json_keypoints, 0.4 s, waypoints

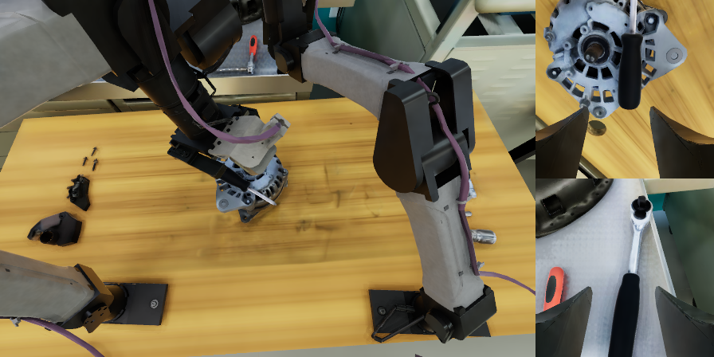R 624 -40 156, 97 -8 -24, -8 -100 -1, 60. L 245 82 187, -11 -32 -94, -87 49 -6, 58. Camera 43 -16 541, 41 3 -91, 3 -100 -3
{"right": {"points": [508.2, -30.4, 185.0, 627.6, -0.1, 156.4, 621.0, -79.7, 155.8]}, "left": {"points": [258.0, 120.5, 299.7, 210.9, 101.1, 184.3, 278.4, 62.9, 189.3]}}

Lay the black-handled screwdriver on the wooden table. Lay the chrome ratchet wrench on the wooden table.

{"right": {"points": [548.0, -39.5, 128.3, 666.0, -10.0, 93.8, 659.4, -89.2, 95.2]}, "left": {"points": [250.1, 113.0, 250.8, 200.6, 95.1, 136.3, 267.3, 57.5, 139.0]}}
